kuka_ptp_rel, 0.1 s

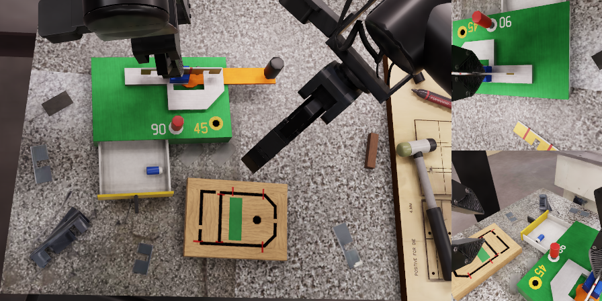R joints -91 -21 106 -72 -67 69 70, 357 -57 150, -62 35 -70, 61 -35 -71, 34. L joints -93 32 -107 -94 -103 -58 9, 465 94 83, 10 -24 -97, 93 38 0, 2. Camera 142 55 866, 28 -9 -96, 30 -94 18

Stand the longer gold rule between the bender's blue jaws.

R: PTP_REL {A1 -0.41, A2 -0.63, A3 -0.97, A4 -0.96, A5 0.25, A6 -0.84, A7 -2.93}
R: GRIP(41.9)
L: PTP_REL {A1 0.16, A2 -0.10, A3 -0.06, A4 0.15, A5 -0.08, A6 0.14, A7 -0.03}
L: GRIP(0.0)
